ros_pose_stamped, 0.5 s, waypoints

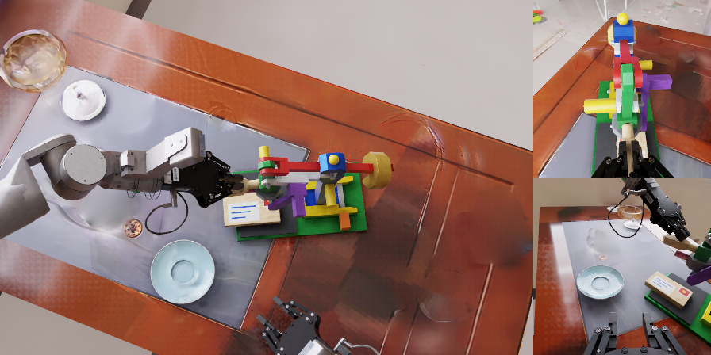R 233 -16 129, 37 86 -34, 93 -36 11, 30. L 408 112 158, 37 -78 -51, -90 -43 1, 6. Camera 149 -37 1093, 29 11 -95, 35 -94 0
right_pose: {position: {x: 0.2327, y: -0.0160, z: 0.1293}, orientation: {x: -0.656, y: -0.488, z: -0.499, w: 0.287}}
right_gripper: {position: 0.0298}
left_pose: {position: {x: 0.4084, y: 0.1123, z: 0.1577}, orientation: {x: 0.735, y: -0.463, z: 0.417, w: 0.267}}
left_gripper: {position: 0.0055}

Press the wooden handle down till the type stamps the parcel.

right_pose: {position: {x: 0.2326, y: -0.0158, z: 0.1293}, orientation: {x: -0.655, y: -0.489, z: -0.500, w: 0.288}}
right_gripper: {position: 0.0296}
left_pose: {position: {x: 0.3993, y: 0.1343, z: 0.2231}, orientation: {x: 0.728, y: -0.462, z: 0.429, w: 0.269}}
